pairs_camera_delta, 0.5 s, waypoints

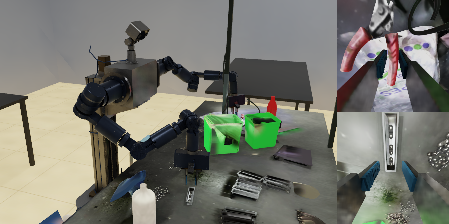R 109 336 1536, -1 94 34, -99 -7 16, 40. L 487 38 2373, 8 98 19, -91 15 -38, 22. Base. Camera 911, 0 -94 -34

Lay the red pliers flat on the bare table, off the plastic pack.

R: position x=+0 y=+0 z=+0 rotation rx=+0.0 ry=-0.1 rz=+0.0 grip=-1 | L: position x=-109 y=-74 z=-35 rotation rx=+8.8 ry=+24.6 rz=+11.9 grip=-22
